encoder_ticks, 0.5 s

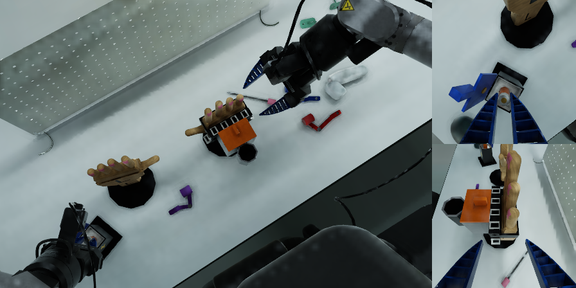R joints -42 -72 49 -79 50 -63 -6, 381 -217 173, 4 74 -68, 100 -3 3, 67. L joints -16 80 -36 -122 -119 -55 -96, 312 276 99, 24 -20 -95, -64 -77 0, 18. Camera 189 9 1055, 17 -10 -98, -53 -85 0
1571,1228,2601,1152,2618,1330,1980,67,1862,2955,1633,662,693,1417,958,18

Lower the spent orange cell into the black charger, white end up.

1571,1228,2601,1152,2618,1330,1980,68,1863,2940,1624,676,682,1420,964,13
